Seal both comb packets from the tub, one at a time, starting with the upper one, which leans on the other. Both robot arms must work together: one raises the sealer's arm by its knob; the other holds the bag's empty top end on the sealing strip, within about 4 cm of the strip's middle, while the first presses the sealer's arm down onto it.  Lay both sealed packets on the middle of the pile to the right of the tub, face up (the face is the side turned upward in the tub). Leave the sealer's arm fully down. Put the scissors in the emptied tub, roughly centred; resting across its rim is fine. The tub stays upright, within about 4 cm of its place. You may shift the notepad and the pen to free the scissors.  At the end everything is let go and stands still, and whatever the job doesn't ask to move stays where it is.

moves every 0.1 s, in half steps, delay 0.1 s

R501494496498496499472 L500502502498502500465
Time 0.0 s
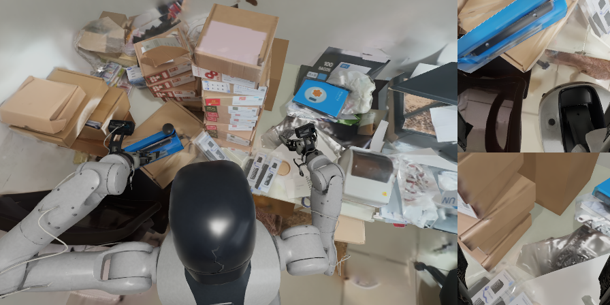C569 R563738368463526589593501538121e584759243 L423701328501580559600503494121e364665240

R503490493495494497472 L501502504498504500465
R507476488494488491483 L502506510497508503476
R508466482491482488500 L503508514493512504493
R514460482490480484500 L502510518491512504500
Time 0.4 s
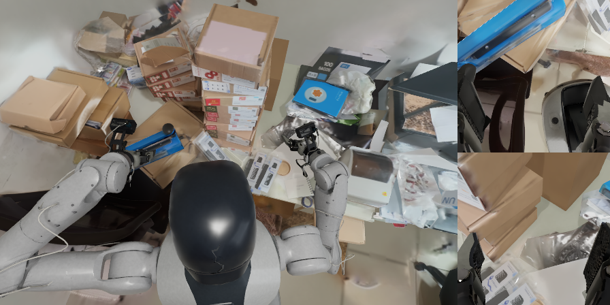C569 R563736366457532584589500545094e588757246 L424702329503581558599504489087e365664241

R514458482488480484500 L502510518491512504500
R514458482488480484500 L504512518491514504500e515470511
R514456482490478484500 L502510518493514504500e515470511
R514458480488478484500e578416519 L500508518493512506500
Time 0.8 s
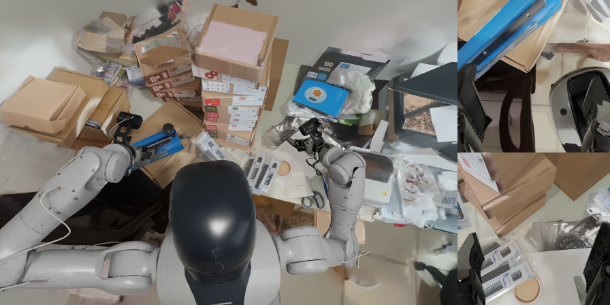C569 R565729361448544573581497559094e601747252 L425704333507585552597506478086e367659244

R516458480488480484500e578402511 L502508518493512506500
R518464479486480483500 L502512518491514506500
R516466480486478483500 L502510518491514504500
R514460482488478484500e550398511 L504508518493512504500
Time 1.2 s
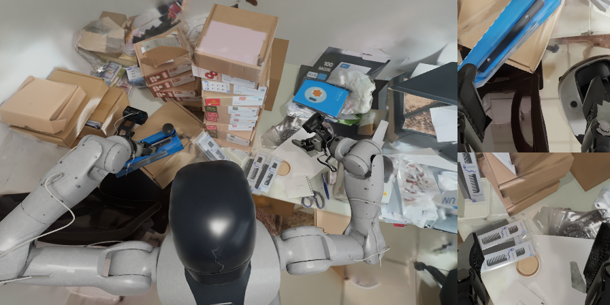C569 R566721356442556559569497572094e614730255 L425705336508588547594508467086e370655247

R512462481488480484500e543392507 L504508518493512504500
R514466480486480483500 L504510518491514504500
R513466478486478485500 L502510518491514506500
R500472484489482486500 L504510518491514506500
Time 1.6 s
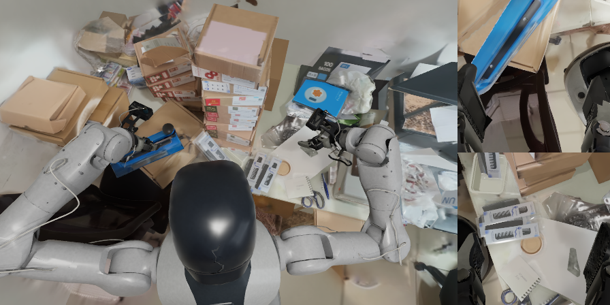C569 R568713351439566543556498583094e621712258 L426707340510591541590509457086e373652252

R485478487491486488500 L504510518493514504500
R458498489494492493500 L504508516493512504500
R439512496 L503508514493510504500e521480518
R435520495 L503506512495508503500e520480514
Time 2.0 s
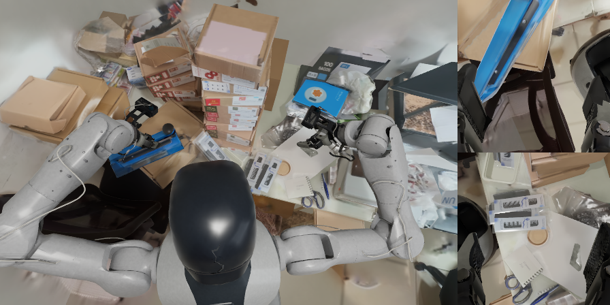C569 R563710349439571535550500587094e623700261 L427708343511593535585509448086e376649257

R435522495500500498500 L499506513497508503500
R433524495500502500500 L501504512497510503500
R431526493 L503508512495508503500
R458520495 L502506508497504503500
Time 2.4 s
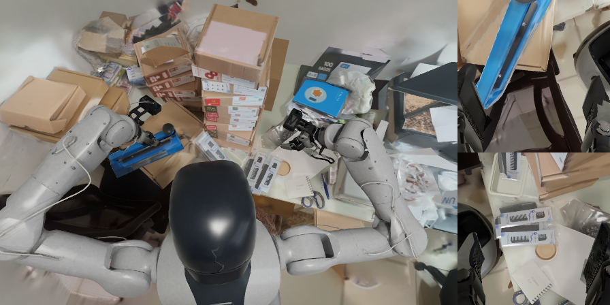C569 R549714349439570536551500586094e623696261 L427709346511594531581510442086e379647260

R458520495500500498500 L502504508496506501500
R442520499502502501500 L502504510494508501500
R431526493 L503506512495508503500e522484517
R455522494500500498500 L504506507497506503500e519484510
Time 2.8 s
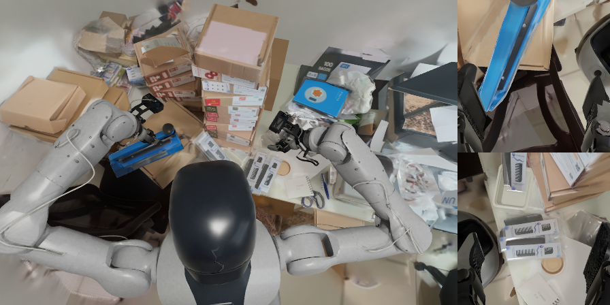C569 R538717349438569538552499586094e622690263 L427710347511595528578509438086e381646263

R455522494e492470518 L499504506497506503500
R439522496500502500500 L500504510497508503500
R428528492500500500500 L503506512495508503500
R451522493 L504504507497506503500
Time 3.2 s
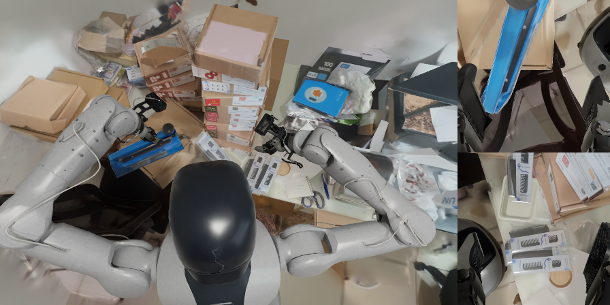C569 R527720349439568539553499585094e620682268 L428711349511596525574509433086e384644265

R451520493498500499500 L502504508497506503500
R438520498500502502500 L502506510495508503500
R428526492 L503506512495508503500e524488515
R453522492 L504504507496506501500e520486508
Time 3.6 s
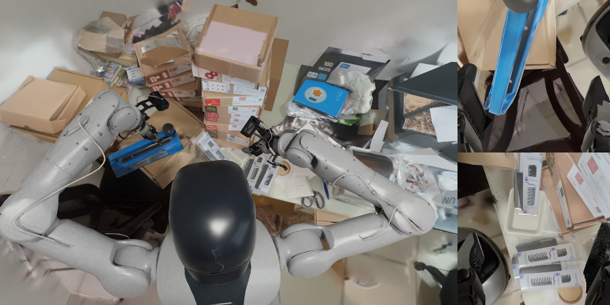C569 R515723349438567541555500584094e616673274 L428712351510597521570508429086e387644269

R455528494500500500500 L498504509497504503500
R445534500503504503500 L501504512497508503500
R443540493 L502508510495508503500
R456554496503500505500 L505510513495510503500
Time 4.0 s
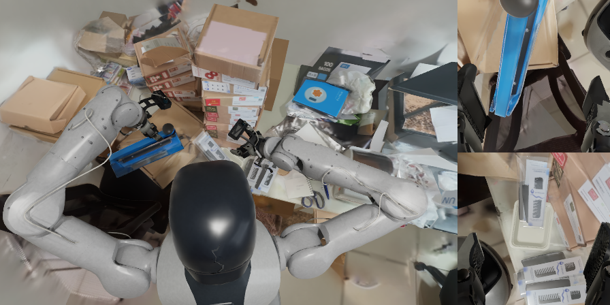C569 R505728349438565543556499583094e610668282 L428713353509598518566507425086e390642272

R468566503507500511500 L508512517495512503500
R476578502504502509500 L506514517493510504500e533494527
R481580505504502509500 L509520522493512504500e541496534
R482580502505500511500 L511526530493512506500
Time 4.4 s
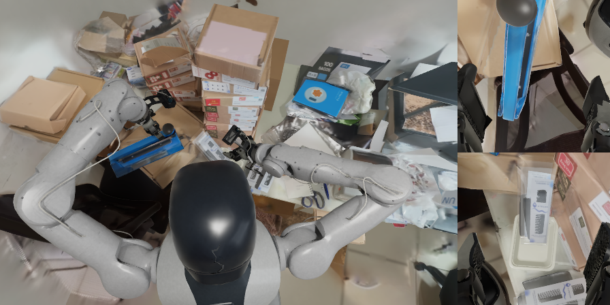C569 R498739351434557548557498582094e606670291 L430715356509599513559505419086e395642277

R489582505505504511500 L513532530491512506500
R492560502501502506500 L508524519495508503500
R492562500501500506500 L511520520496508501500
R486564509507502511500 L514522525495512503500e539512534
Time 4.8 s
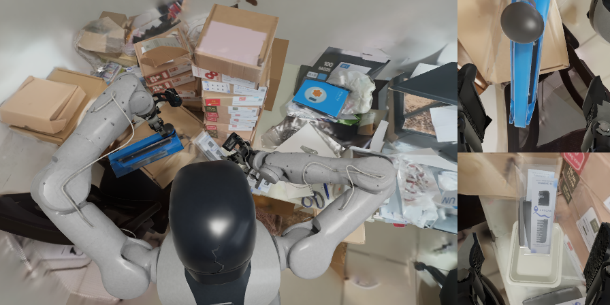C569 R495752353430550551559498581094e602677298 L432719361506599508553503415086e402645284

R487582507505504511500 L517528529493512504500e547518543
R490560500501502506500 L509522521495508503500
R490558500503500505500 L503516512497504503500
R484560510509502512500 L504512509497504503500
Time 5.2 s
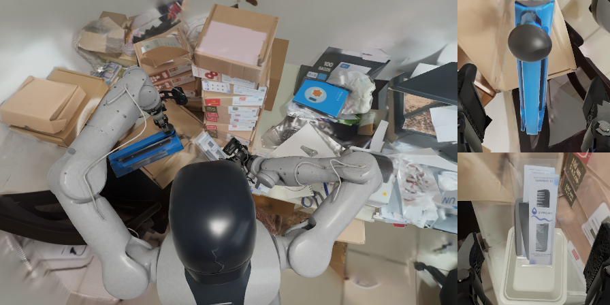C569 R493763355428542555560499580094e598686305 L434723366505600504546501411086e408647290

R485580508507504511500 L505512511497504503500
R490554500501500506500 L504508507
R489546498501500506500e461522526 L502504501
R487542507506502509500e453524529
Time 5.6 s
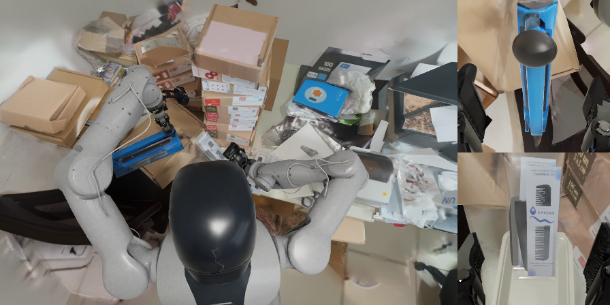C569 R491774357426534558562500579094e592696310 L435725367503600502544501410086e410649293

R488556501505500505500
R492546500
R494536499501500504500e463518517
R492522500e459506520
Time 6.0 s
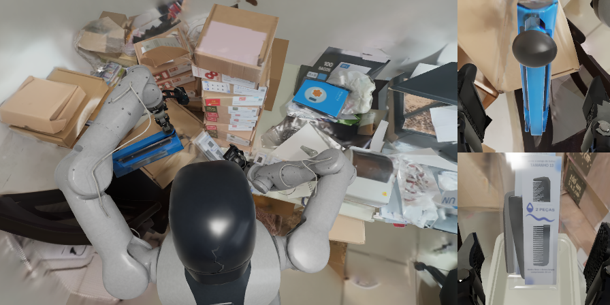C569 R490782358426529560563500578094e585702313 L435725367503600502544501410086e410649293

R491522498502498501500
R494516499
R496516499500500502500e468502514
R496512499e462496515
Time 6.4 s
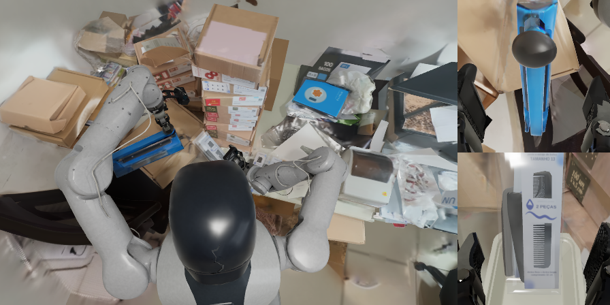C569 R489786359425526561563500577094e580703316 L435725367503600502544501410086e410649293

R494510499502498501500
R496510501
R496514501e469502509
R496508499e472496511 Le508494498
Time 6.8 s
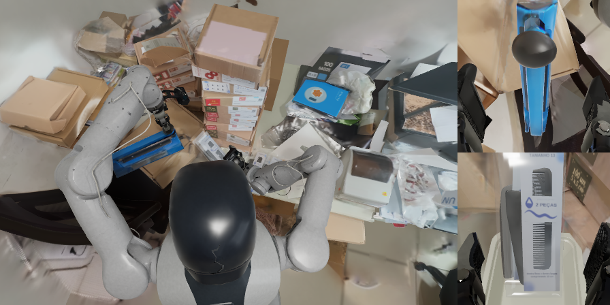C569 R488788359425525561563501577094e576703317 L435725367503600502544500410086e410649293

R495502497 Le508494498
hold
hold
hold
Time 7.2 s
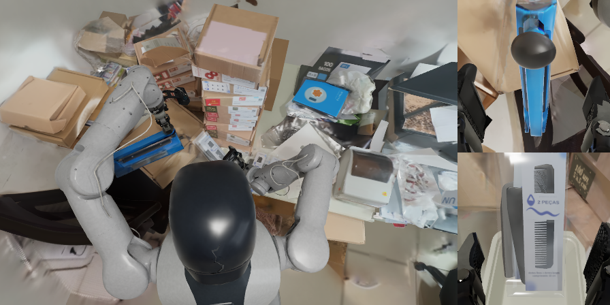C569 R488789359425525561563500578094e572703319 L435725367503600502544500410086e411649293

R489508507 L498512500
R481516515499500496500 L496526501
R468530522496500493500e447504512 L493550497
R457536528494498493500e433508513 L491566496498502499500
R457530520499496494500 L492562494
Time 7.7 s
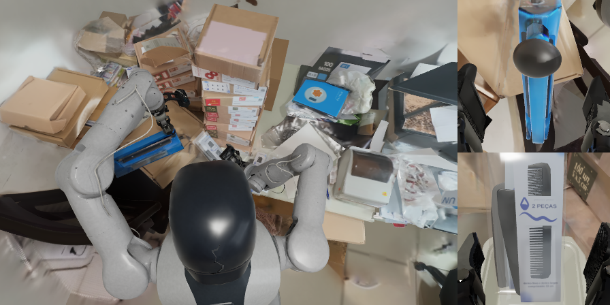C569 R484793363426528561564500577094e567704320 L434731368504600503544501410086e410650293

R469524515 L497550497
R481518508 L500532498e485520508
R486510501 L499520496e485516506
R496506499500500500460e478498501 L503510497500500498460
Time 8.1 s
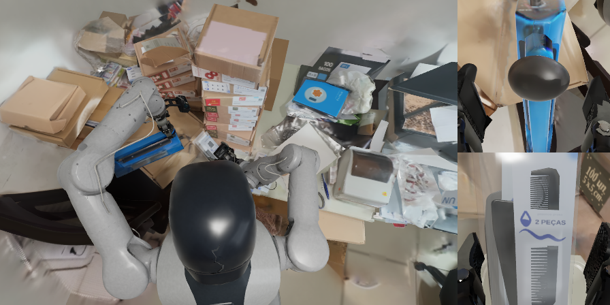C569 R479796367426529560563499578094e558705321 L433739367503600502543501410086e408654295

R497504497500500500460e484498502 L504504499500500498460
R497502497500498500473 L502502500500500498460
R500500500500500500485 L502502500500500500476
R500500500500500500485 L500504500500498500482
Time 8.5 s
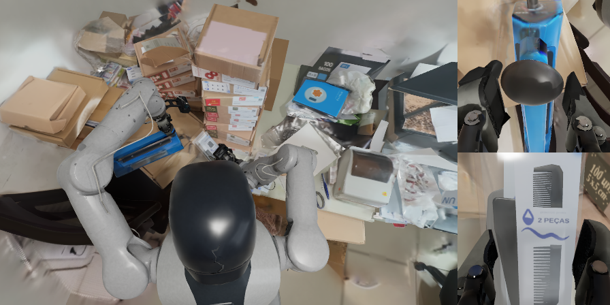C569 R478797366426529560563499578071e555705321 L434740367504600502543500410050e407654295

R500500500500500500485 L498504500500498500482
L500502500500500500482
R505488495 L496486499503500493490
R512476491 L493468497507500486490
R522456489 L484440493511498477490
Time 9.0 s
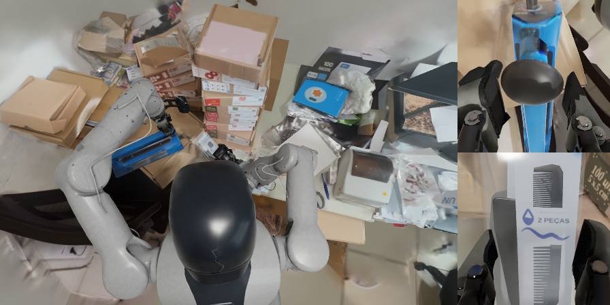C569 R478795365426530560563500578071e556703321 L434738367507600503543500410049e405654293

R529442485e515436503 L477422491516498472490
R522452489e504446501 L475430491515500474490
R513472493 L480448492510500481490e444508462
R504486493 L482464494507500486490e454516472
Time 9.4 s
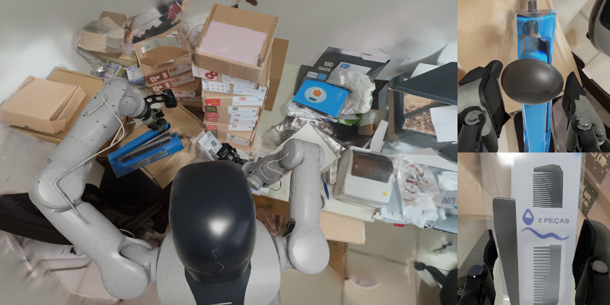C569 R483787363426529560563499578071e558694322 L430725365525596512543500410049e393651284

R505488497 L487472495506500488490
R506490501 L491480496504500493490
R504494501e488488501 L491484498503500493490
R504498501e484490502 L491486498503500493490
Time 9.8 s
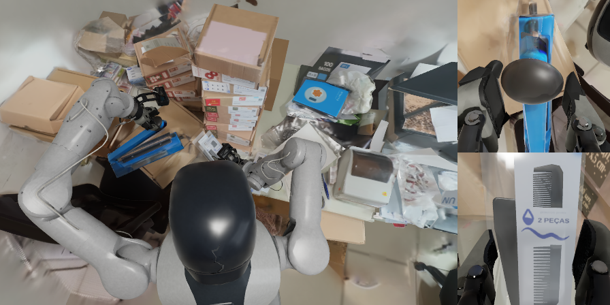C569 R483785362426529560563500578071e559692322 L428720364532593516543500410049e387653280

L493488497503498495490e479514490
L493490497503500495490e479516490
L496492499
L496492499501500496490
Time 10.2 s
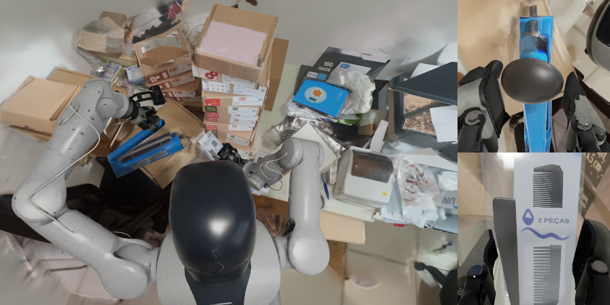C569 R484784362426529560563499578071e557691322 L427718364535592518543500410049e384654278

Re484494500 L495490497
Re482494500 L496492499501500498490
Le489512496
Le489512498
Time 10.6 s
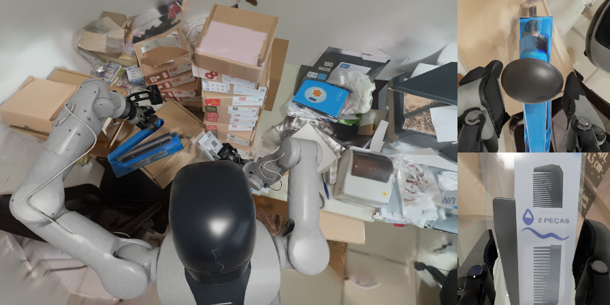C569 R484784362426529560563499578071e555690322 L426716363537591518543500410049e383655277

hold
hold
hold
hold
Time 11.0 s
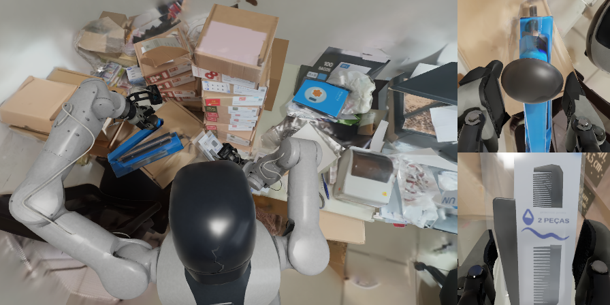C569 R484784362426529560563499578071e555690322 L426716363537591518543501410049e382656277

hold
hold
R495492495497502497490
R487486489492504494490
R472466476487506489490
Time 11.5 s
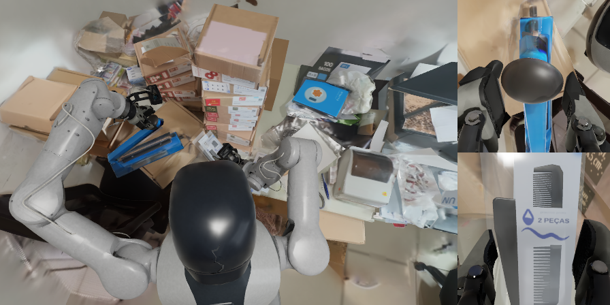C569 R484784361427532561564500577071e554688321 L426716363537591518543500410049e382656277

R463452465482510484490
R467456475489506490490
R467456475489504490490 Le490514500
R470458468481510482490 Le490516500
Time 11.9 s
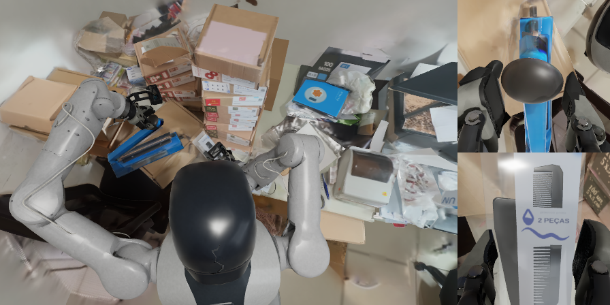C569 R479777356435545561569501572071e552676319 L426716363537591518543500410049e382656277

R465452471487506489490
R463450472489506488490
R466454467483510481490
R463454472489504490490
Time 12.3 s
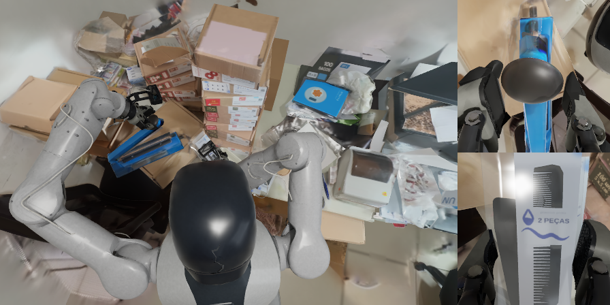C569 R474770350447561559575501566071e549665315 L426716363537591518543500410049e381658277

R466454475489506490490e494466481
R468456466482512484490e488462476
R461454472488506491490 Le492514500
R457458475489506490490 Le492514500
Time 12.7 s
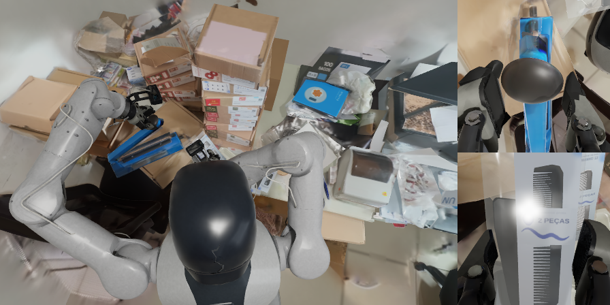C569 R468762344457572555579501561071e546657310 L426716363537591518543500410049e381658277

R454462470484510485490
R451462472489506490490
R445472476493506496490
R440482471490508494490
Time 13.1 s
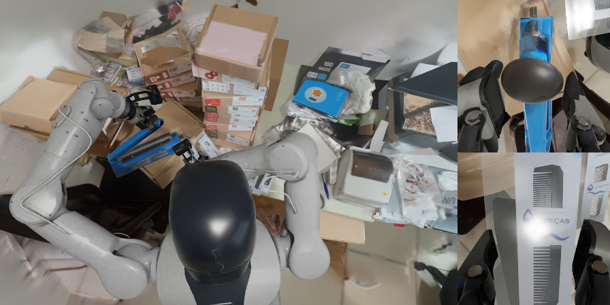C569 R460756338467580550583499556071e539652306 L426716363537591518543500410049e380660277

R433482466490506494490e436494474
R431488469493504496490e432498473
R429490475497504497490
R429494475495504497490
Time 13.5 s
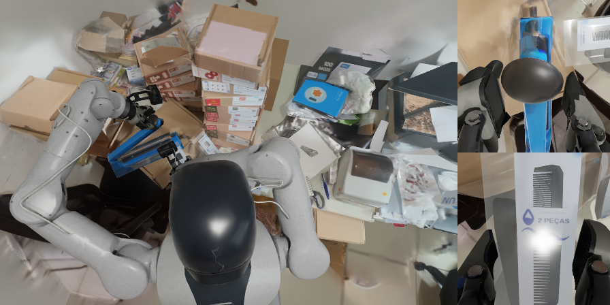C569 R447753332473584546586499552071e528652302 L426716363537591518543500410049e380660278

R425500478495502497490 L504506501499500502490
R425504485496502499490 L507514503497500505490
R435504486 L507514503
R446506504498502499490 L513532505493500514490
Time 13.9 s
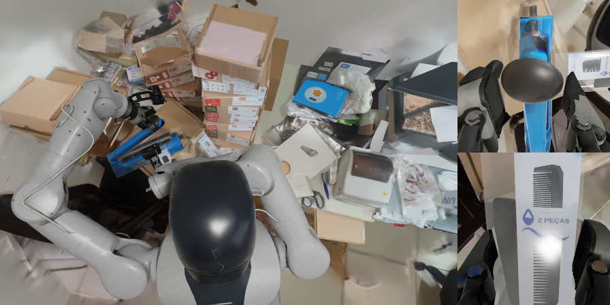C569 R433752329475586544587499550071e516657299 L427717364535592517543500410049e382660279

R447508520 L521552510488500521490
R461508526 L523562511487500524490
R475512516492500502490 L518558508488500521490
R485510516 L514550507490500519490
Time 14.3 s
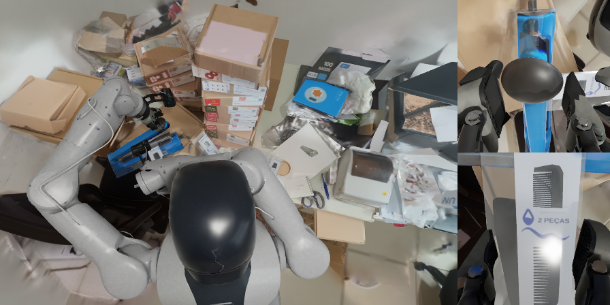C569 R425753333477587544587498550070e511666301 L431726366522597511544500410049e388659286

R488506511 L509540504493500516490
R494506501 L507532503494500512490
R496506501 L503526503494500510490
R497504503 L503522503496500507490
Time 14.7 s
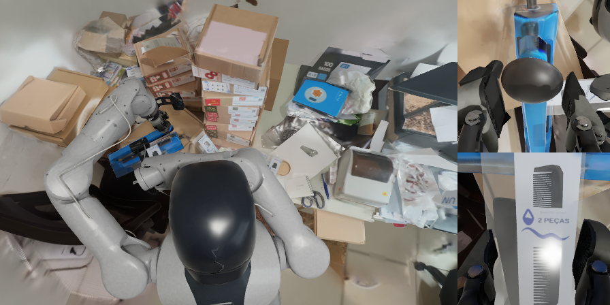C569 R423754335476587543587499550070e511670303 L433734366513599506543500410049e395660291

L500514502
L500510500499500504490e517488504
R498500500 L500512500497500505490e522486505
R500502500 L498510500497500507490
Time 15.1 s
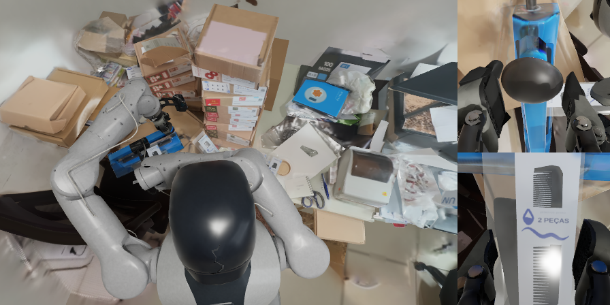C569 R423755335476587543587499550070e511670303 L433737367510599505543500410049e398660293

L499510502
L499508502
R500502500 L499508502499500504490
L499512502
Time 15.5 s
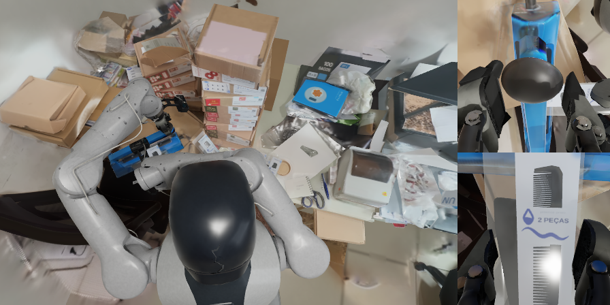C569 R423755335476587543587499550070e511671304 L434738367507600504543500410048e400659294

L498512500
L498510500e511496504
L498510500e511496504
L498510500
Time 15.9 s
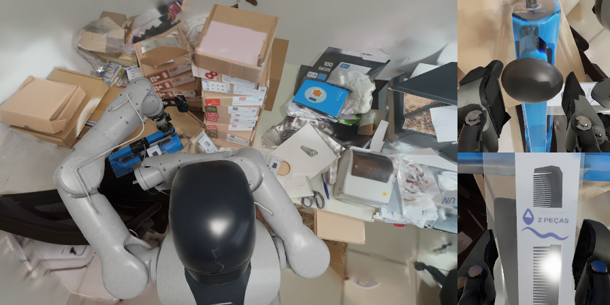C569 R423755335476587543587499550070e511671304 L434738367506600503543500410048e401658294

L498510500
L498510500
L498510500
L498510500
L496494499501498496490
L493478497504498489490
L484452493510498479490
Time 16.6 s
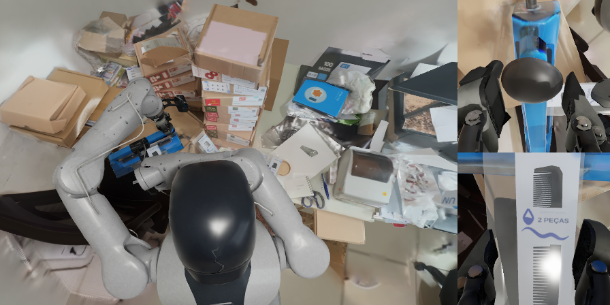C569 R423755335476587543587499550070e511671304 L434737367509600504543500410048e400658293

L480432492513500476490
L482448494510500483490
R504498491 L479450490510500481490
R510496483502500501490 L473440488513500476490
